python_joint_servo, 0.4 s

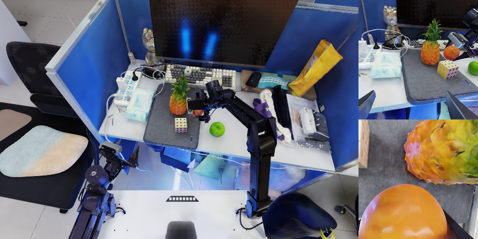R joints 19 120 98 -38 -18 -78, 476 -83 84, 32 45 -84, 91 11 40, 75. L joints -11 1 3 -4 13 -4, 232 224 164, 92 -39 -7, -38 -92 10, 88. Camera -116 19 902, 54 -1 -84, 0 -100 1
right.servo_j([0.339, 2.087, 1.711, -0.660, -0.309, -1.367])
right.gripper.move(0.075)
left.servo_j([-0.188, 0.025, 0.058, -0.067, 0.223, -0.062])
left.gripper.move(0.088)

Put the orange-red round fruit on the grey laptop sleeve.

right.servo_j([0.341, 2.119, 1.658, -0.570, -0.327, -1.371])
right.gripper.move(0.035)
